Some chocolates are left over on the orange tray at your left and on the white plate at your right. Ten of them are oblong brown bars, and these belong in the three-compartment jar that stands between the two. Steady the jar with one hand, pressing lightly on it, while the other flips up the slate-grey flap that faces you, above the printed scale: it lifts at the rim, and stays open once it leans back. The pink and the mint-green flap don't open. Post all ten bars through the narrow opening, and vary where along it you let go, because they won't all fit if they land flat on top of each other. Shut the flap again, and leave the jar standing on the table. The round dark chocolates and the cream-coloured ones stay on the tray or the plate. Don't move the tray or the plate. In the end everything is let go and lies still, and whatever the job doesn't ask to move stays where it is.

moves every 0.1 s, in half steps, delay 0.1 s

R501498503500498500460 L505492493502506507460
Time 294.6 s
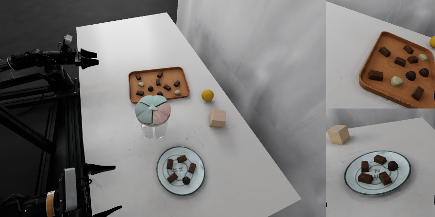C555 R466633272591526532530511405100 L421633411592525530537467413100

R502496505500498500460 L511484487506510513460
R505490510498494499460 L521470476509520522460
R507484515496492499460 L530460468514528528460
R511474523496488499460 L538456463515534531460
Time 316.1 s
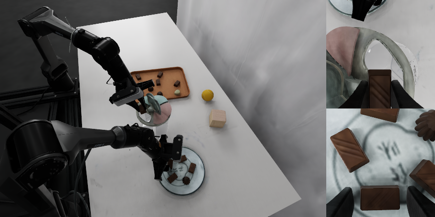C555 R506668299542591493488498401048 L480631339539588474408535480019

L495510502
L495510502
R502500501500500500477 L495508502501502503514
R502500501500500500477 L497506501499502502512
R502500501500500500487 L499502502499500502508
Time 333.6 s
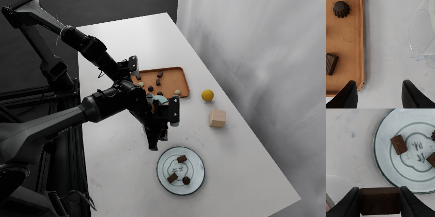C555 R498630316539592504500505400035 L467642369539592504512499401040

R454464546505486498490 L505522535500518506500
R450470552505484498490 L505528540500520506500
R442470564507482498490 L507536547501524509500
R458472549505488498490 L503532533502518507500
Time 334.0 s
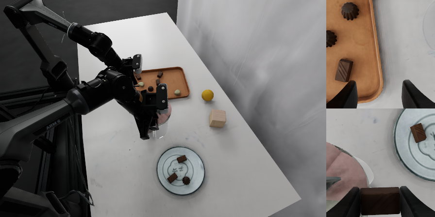C555 R491627323539592509508506401035 L468644376537593501502500400040

R463480546505488498490 L503536533499518508500
R467488546505490498490 L503538533499516508500
R467492546505490498490 L505540535499518508500
R472492545506490496490 L504536531499516508500
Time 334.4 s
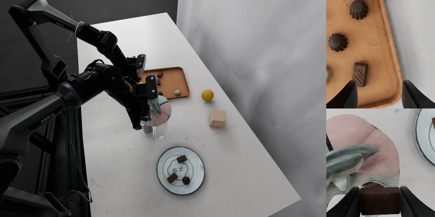C555 R484626331538591514516508402035 L469649383533594498491501400040

R484494535503492497490 L502528520498510506500
R491494531503494497490 L500526513498508506500
R495496528503494497490 L501526509499508504500
R493496527506494496490 L501528509499508504500
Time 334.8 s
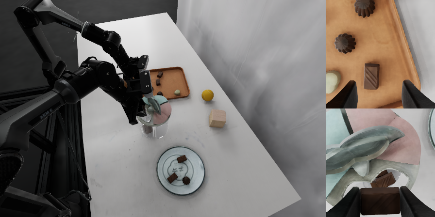C555 R481627335538591515520508402035 L469652387531595497485502401040

R493494525506496496490 L499528508499508504500
R494496523503496497490 L499526508499506504500
R495498521503496499490 L499524508498506506500
R495498521 L499524508496504505500
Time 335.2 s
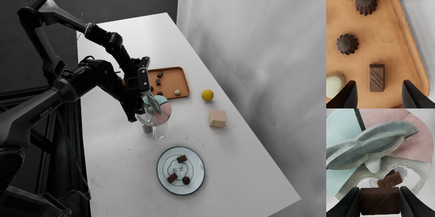C555 R479627337538591517522509403035 L470655389530595496480502402040

R497494520503496497490 L499520504
R499492516503496497490 L500514500
R502490513 L499510497
R502490511 L499510497
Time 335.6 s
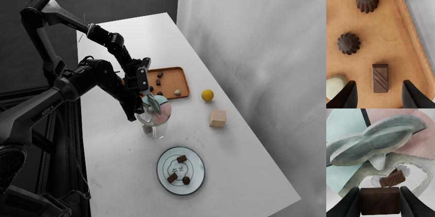C555 R479628338538591517523509403035 L470656389529596495478501402040

R502490511 L499510497
R502490511 L497510497
R501492509 L497508497
R501496504 L499504497
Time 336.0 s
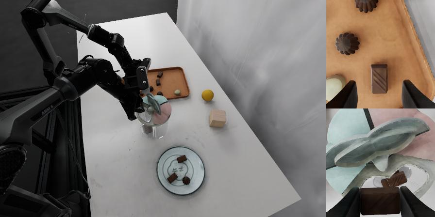C555 R479627339539590518523509403035 L470657389528596494479500402040

hold
hold
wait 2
R501504503500502500490 L500512500
R503510503 L502524501
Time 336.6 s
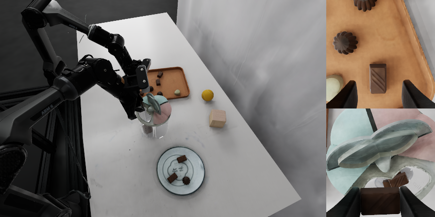C555 R479627340539590518524510403035 L470658389528596494479500402040

R503520503500504500490 L502548501
R501528503500506500490 L502568501502498501500
R500532500 L500562500
R499532496 L501550498
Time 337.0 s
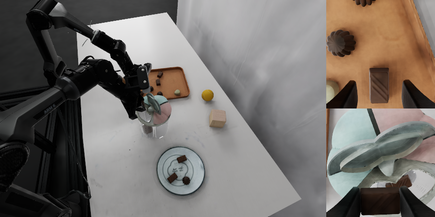C555 R480629341540590519522511403035 L470667390527596495480500402040

R498524495 L501526498
R498516493 L501510498
R496510492 L499502496
R496510492 L499502496
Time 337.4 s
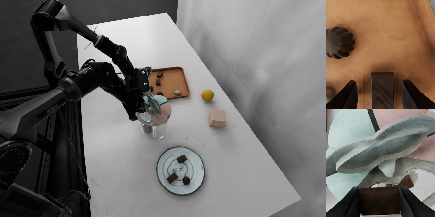C555 R480631341540590519521511403035 L470670390528596495480501402040

R496510492 L499502496
R496510492 L499502496
R498508493497502501514 L499500497500500500471
R499504496497502501512 L499500497500500500471
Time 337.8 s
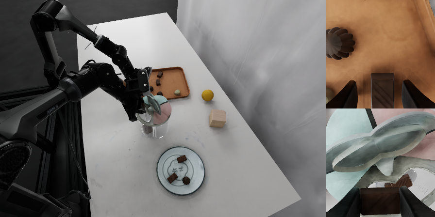C555 R479632341540590518521510403036 L470670390528596495480501402034

R499502497499500502508 L499500497500500500484
L499500497500500500492
L499500497500500500492
L498500499500500500492
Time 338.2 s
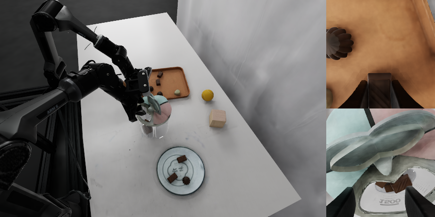C555 R479632340540590518521510403045 L470670390528596495480501402020

R502486488 L498492499
R503470478497498501500 L498484499
R508466460493484502500 L499468497
R509462450491470501500 L498454495500504500490
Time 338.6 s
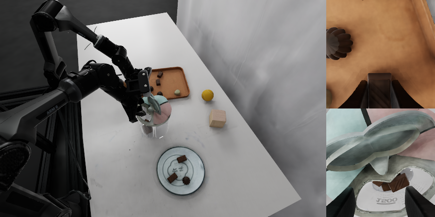C555 R480631338538591516523508403045 L469669389528596495481500402020

R513470443489458500508 L501434485501508498490
R513484439487454502508 L503420478500512494490
R514498437487452502500 L503414467503516492490
R515502439489450502500 L501414462503518492490
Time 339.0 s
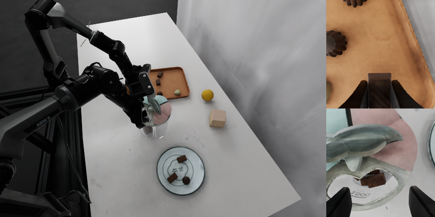C555 R483628328533593519545502411053 L469660386529595493477500403019

R520506443490450503500 L501418454502520494490
R524506449491450501500 L499420449502518494490
R530510456494450500500 L498424444503518492490
R535512461494450498500 L496426444505518493490
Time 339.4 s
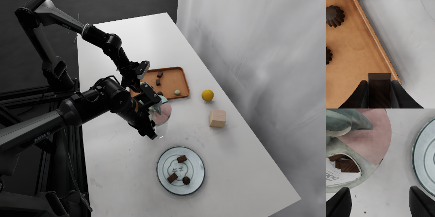C555 R487630319524595520568498427053 L469649377531595490467501406019

R541516468496450499500 L498428444505516493490
R545522473496450499500 L499428442503516492490
R550528479496450499500 L498428440503516492490
R552526484499450497500 L498428440503516492490
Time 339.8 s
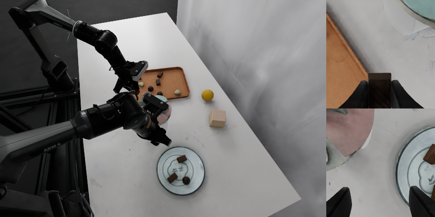C555 R493635312517596523586497448053 L469640366532594488458503409019

R555522489499450496500 L500430441503516492490
R556522490501450496500 L504432440503514491490
R556524492501450496500 L509438438503514491490
R555526489501450498500 L514448435505514493490
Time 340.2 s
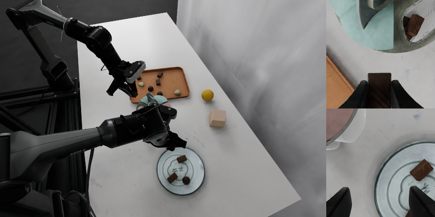C555 R502640310511596526596496474053 L470630355536592485450505414019

R550526490501450498500 L525464435506516496490
R548528489503448499500 L532476433506516496490
R546528489503448497500 L538488439506514494490
R544526490505452498500 L537496449505512493490
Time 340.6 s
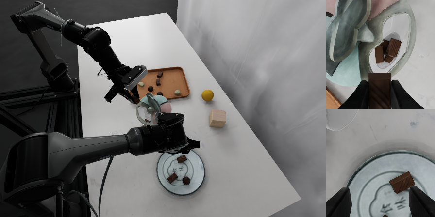C555 R509645308505596528600496498053 L474626344537591483444507418019

R532516494505466498500 L528498469504508495490
R527514497504470499500 L524498479503506497490
R524514498504474499500 L524498485504506495490
R525514496504474499500 L522498486504506495490
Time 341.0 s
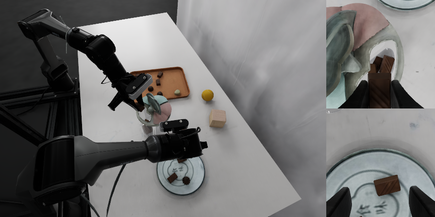C555 R515651306499596529598495521053 L478628337538591482440509420019

R520510496504478499500 L518498490505506498490
R515508499504482499500 L515494493503506497490
R511506500504484499500 L514494496503506497490
R508508501504486499500 L511494498503506497490
